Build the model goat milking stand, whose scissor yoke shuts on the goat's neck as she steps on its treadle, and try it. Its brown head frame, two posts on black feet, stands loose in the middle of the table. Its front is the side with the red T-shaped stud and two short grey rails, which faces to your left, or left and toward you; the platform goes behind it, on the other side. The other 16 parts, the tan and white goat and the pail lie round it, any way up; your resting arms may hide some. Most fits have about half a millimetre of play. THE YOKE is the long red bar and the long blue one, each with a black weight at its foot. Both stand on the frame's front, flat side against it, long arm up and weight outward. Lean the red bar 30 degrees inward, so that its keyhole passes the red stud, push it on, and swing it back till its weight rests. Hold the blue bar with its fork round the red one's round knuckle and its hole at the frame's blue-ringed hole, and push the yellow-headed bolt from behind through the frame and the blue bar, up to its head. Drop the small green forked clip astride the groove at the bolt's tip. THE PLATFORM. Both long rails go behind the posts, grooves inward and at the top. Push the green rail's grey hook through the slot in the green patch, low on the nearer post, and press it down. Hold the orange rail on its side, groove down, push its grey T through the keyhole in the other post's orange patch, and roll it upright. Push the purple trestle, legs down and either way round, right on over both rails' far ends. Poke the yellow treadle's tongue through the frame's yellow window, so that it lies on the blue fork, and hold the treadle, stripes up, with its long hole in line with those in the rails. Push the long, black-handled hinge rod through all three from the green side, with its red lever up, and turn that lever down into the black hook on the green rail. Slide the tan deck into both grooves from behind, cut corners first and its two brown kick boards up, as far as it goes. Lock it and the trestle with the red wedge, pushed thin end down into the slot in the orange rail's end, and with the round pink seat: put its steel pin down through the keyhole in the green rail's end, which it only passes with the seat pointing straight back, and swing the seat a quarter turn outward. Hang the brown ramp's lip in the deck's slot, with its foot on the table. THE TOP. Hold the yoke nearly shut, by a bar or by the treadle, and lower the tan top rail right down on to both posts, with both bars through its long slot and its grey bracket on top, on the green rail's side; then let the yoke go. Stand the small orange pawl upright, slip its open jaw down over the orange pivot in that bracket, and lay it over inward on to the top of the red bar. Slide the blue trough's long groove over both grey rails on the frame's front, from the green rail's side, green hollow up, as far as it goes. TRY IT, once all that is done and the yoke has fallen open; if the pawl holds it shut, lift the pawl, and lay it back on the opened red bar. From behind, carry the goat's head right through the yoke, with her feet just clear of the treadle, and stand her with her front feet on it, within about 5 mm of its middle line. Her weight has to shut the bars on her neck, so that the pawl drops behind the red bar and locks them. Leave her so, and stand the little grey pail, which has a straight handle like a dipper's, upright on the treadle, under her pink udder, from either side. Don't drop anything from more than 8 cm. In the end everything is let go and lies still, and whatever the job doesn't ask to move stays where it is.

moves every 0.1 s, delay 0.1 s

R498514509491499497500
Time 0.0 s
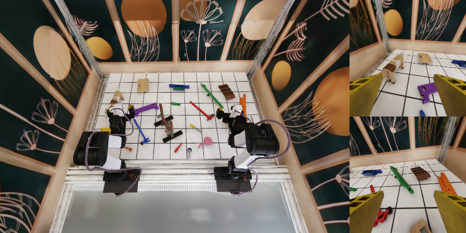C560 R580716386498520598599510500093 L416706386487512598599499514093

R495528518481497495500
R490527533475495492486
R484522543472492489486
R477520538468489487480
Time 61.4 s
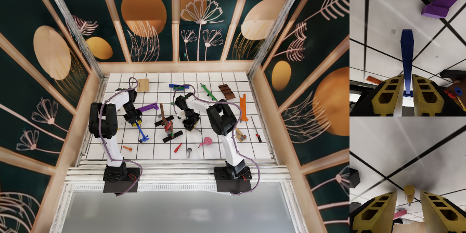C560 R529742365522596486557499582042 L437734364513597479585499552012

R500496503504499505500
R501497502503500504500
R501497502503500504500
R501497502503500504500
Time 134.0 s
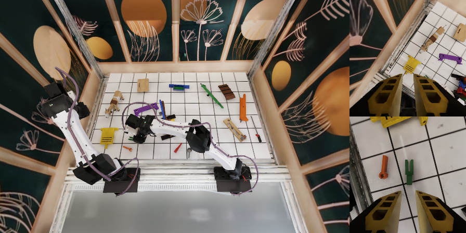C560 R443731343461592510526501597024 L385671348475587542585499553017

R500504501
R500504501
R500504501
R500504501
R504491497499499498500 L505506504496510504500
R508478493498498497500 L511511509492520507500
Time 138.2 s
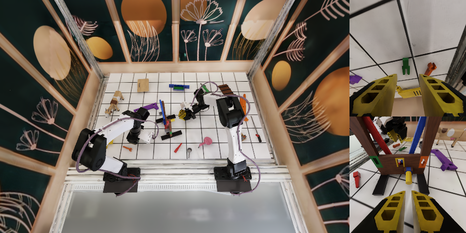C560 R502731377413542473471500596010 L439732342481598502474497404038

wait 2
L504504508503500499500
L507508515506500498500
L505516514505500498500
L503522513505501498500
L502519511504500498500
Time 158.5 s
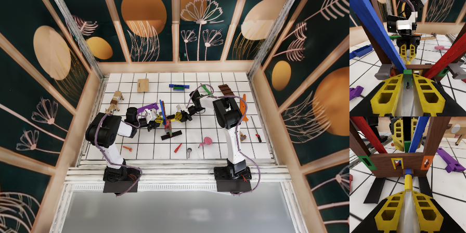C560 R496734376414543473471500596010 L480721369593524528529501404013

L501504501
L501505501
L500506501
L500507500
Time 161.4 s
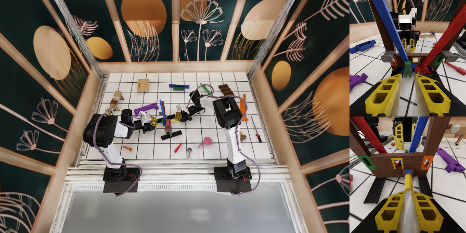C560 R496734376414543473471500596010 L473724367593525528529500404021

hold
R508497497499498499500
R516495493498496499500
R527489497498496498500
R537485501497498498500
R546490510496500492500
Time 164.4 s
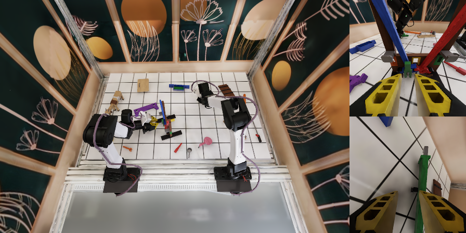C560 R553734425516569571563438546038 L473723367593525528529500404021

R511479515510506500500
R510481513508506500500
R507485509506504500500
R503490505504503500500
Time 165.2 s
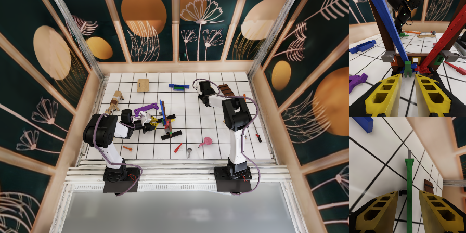C560 R556729429521562575565434537038 L473723367593525529529500404021

R499498499
R499499499
R499499499
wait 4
R499500505501499500500
R499502512503499501500
R501506516503499501500
R502511519503499501500
R504520515
R503527510497498499500
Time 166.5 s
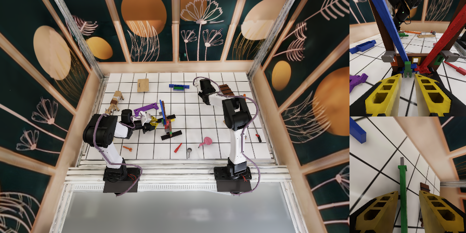C560 R556726433521559578567433533038 L473723367593525529529500404021

R502527507496497498500
R500523509497497499500
R500521508497497499500
R500521507497498499500
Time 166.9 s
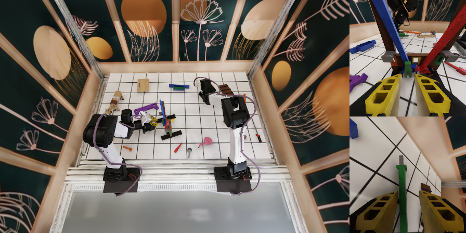C560 R557729435522559578567433532038 L473723367593525529529500404021

R500520505497498499500
R500520503497497499500
R500519502497497499500
R500519502497497499500
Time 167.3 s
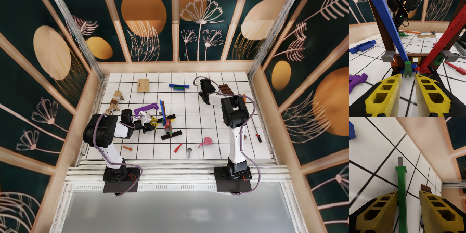C560 R558729436522558578567433532038 L473723367593525529529500404021

R500519502497498499500
R500517501497498499500
R499510500
R498502501
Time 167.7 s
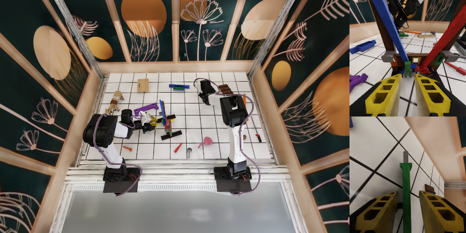C560 R558734436522560577566433534038 L473723367593525529529500404021

R498498501
hold
hold
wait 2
R500500500500500500462
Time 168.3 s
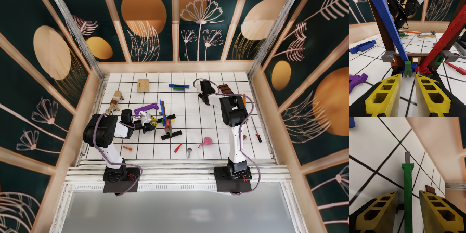C560 R558734437521560577565433535038 L473723367593525529529500404021

R500499500500500500462
R500500500500500500486
R500500500500500500489
R500500500500500500489
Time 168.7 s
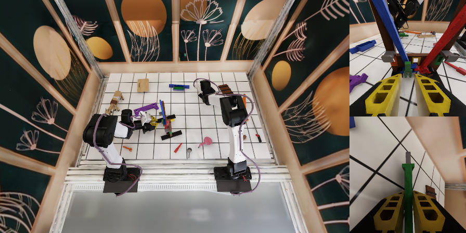C560 R558734437521560577565433535012 L473723367593525529529500404021

R500500500500500500489
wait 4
R500496498498500500490
R501493496497500499490
R501481498498500500490
R501470499500500500490
R501471498
R501473498
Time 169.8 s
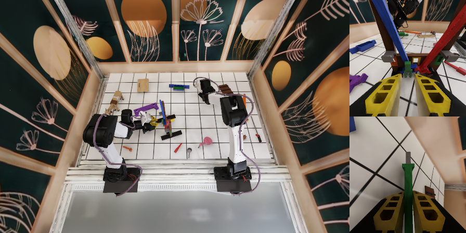C560 R557733437521561576565433536012 L473723367593525529529500404021

R501475497
R501475497
R501475498
R501474498
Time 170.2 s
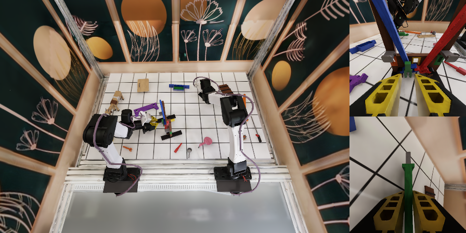C560 R557733437521562576565433537012 L473723367593525529529500404021

R501476499
R501483500
R501495500
R501504499
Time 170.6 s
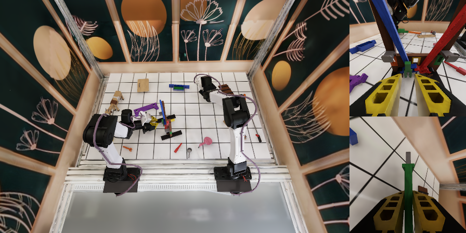C560 R557725437520560578566433534012 L473723367593525529529500404021

R501507498
R501506499
R501505499
R500505499
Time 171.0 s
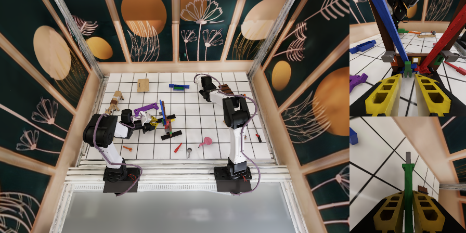C560 R557725437520560577565433535012 L473723367593525529529500404021

R500505499
R500505499
R500504499
R500504499
R497500492493497499490 L494503492499503502500
R494495485486494497490 L489506485498505505500
R478474478481484497490 L488502478497508507500
R462450474480475498490 L490498474497510508500
R450442459478466500490 L497492468495513508488
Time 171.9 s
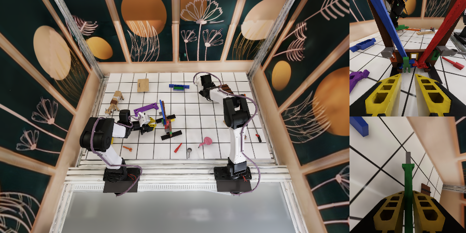C560 R556725434517570570561437548012 L469723364592530527528503404021

R443444443476461500490 L502489462493515509488
R443466424472457501490 L511486456490516509492
R448486413469456500490 L518485452488516509500
R457503410469457501490 L523490463491513506500
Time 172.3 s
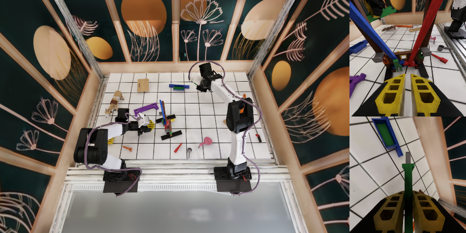C560 R540707424493581559540448576012 L470718356591538516515505401005

R462507413472458504490 L523495477494508503500
R466510417477461507490 L513500489496504501500
R469514417479463510490 L506501494496502501500
R473523416480466511490 L502500497
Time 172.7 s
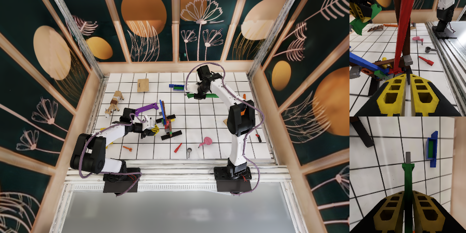C560 R530710404474591531509470595012 L477716349591542506505503400004

R474528419481469512490 L501500497
R474531420482473512490 L501499497
R472529423483477513490 L502499497
R468523431487483512490 L502499497
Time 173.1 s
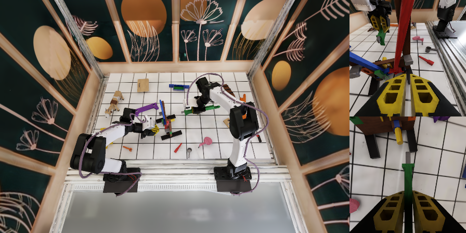C560 R524722381462592504484489598012 L476716349590542506505503400004

R465517439489488510490 L502499497
R467507453493491507490 L501499497
R471501464495494505490 L501499498
R481497477496497504490
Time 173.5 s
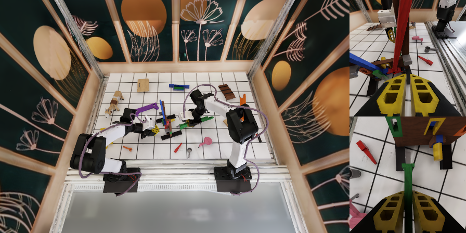C560 R515730364458590490471497596012 L477716348590543505505501400004

R490496483496499503490 L501498500
R495496486495500503490 L501497501
R496496486495500503490 L500497502
R496496486495500503490 L500498501
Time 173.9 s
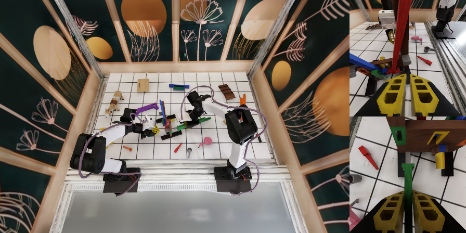C560 R513730363457590490469496595012 L477716348590543504505500400004

R496496486495500502490
R497497488496500502490
R497498491497500501490
R499500494
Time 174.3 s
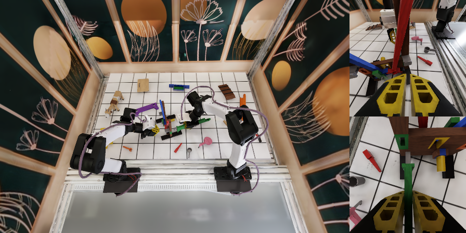C560 R512729361455588488470497595012 L477716348590543504505500400004

R500500497
hold
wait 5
R498500496499499499490 L506500504501499498500
R495499493498499499490 L511501508502498498500
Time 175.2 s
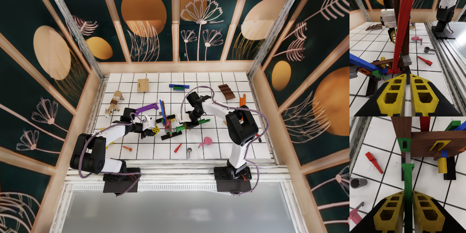C560 R511729360454588487470498595012 L477716348590543504505500400004

R495499493 L515504506502499498500
R495499495 L515511502
R497499498 L510515499498499500500
R498499499 L505516499497498502500
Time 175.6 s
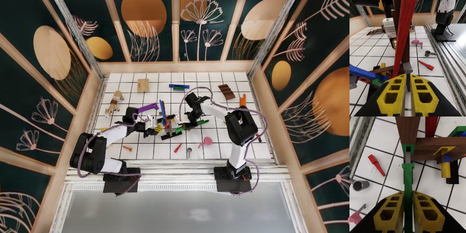C560 R509729358455588486469499595012 L481714348592539504503502400004

R499499500 L503513502498497502500
L503513502499498503500
L503513502498498503500
L503514502498498503500
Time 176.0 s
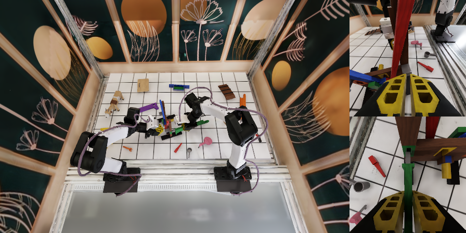C560 R509729358455588485469500595012 L483715348592539503503502400004

L502513502499498503500
L501512503500498503500
R499498501 L500511503500498503500
R499498502 L499511503500497503500
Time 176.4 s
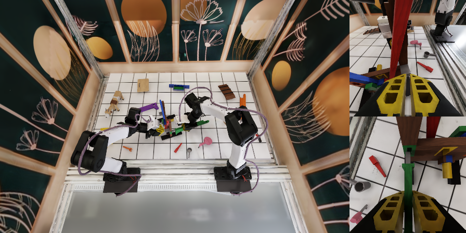C560 R509729357455588485469501595012 L484715348592539502502500400004

R498498502 L499511503499497502500
R498499502 L499511503499498502500
L499511502
L499508500
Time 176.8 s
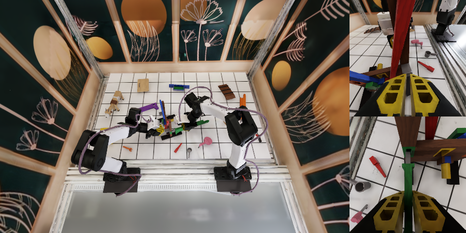C560 R509729358455588485469500595012 L484717349592540503504500400004

L500504500
hold
hold
hold
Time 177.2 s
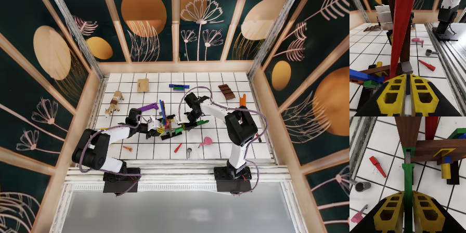C560 R509728358455588485469500595012 L483718349591541504504500400004

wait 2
R499500501500499501490
R498500501
R498501501
R499502500
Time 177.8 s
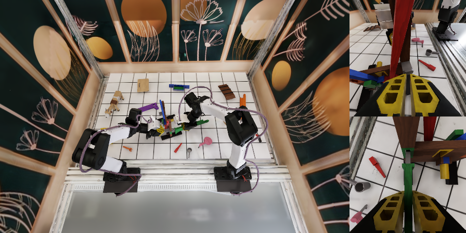C560 R509728358455588486469500595012 L483718349591541504504500400004

R500503499
R500503499
R500503499
R500503499
R500503499
R500503500
R500503500
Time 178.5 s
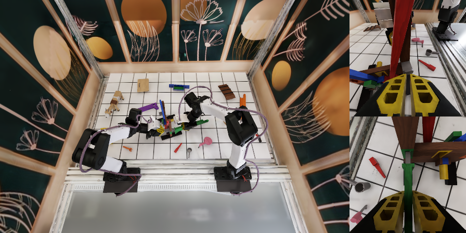C560 R508728358454588485469500595012 L483718349591541504504500400004

R501503500
R501502500
hold
hold
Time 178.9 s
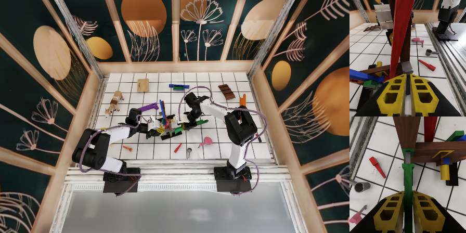C560 R508728358454588485468500595012 L483718349591541504504500400004

R497501499
R493501498
R493501498
R493500498
R493500498
R493500498
R494500499
R494500499
R494500499
R494500499
R495501498
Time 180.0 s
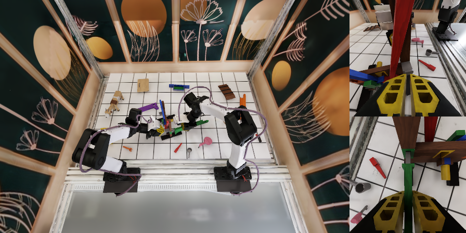C560 R508728358455588484469501595012 L483718349591541504504500400004

R495501498
R495501498
R495501498
R495501498
R495501498
R495501498
R495501498
R497501499
R499501501501500500490
hold
R499502500
R499501499
R499500498
R499500499
R498499501
R497500501
R497501502
R497502501
R498502499
R498501499
R499500498
R498500499
R498500500
R498500501
R497501501
R496501500
R495501499
R495501499
R495501499
R495501499
R495501499
R495501499
R495501499
R495501500
R495501500
R495501499
R495501499
R495501500
R495501500
R495501500
R498501500
R501501500501498500490
R504501502
R506501503
R506501503501499500490
R505501504
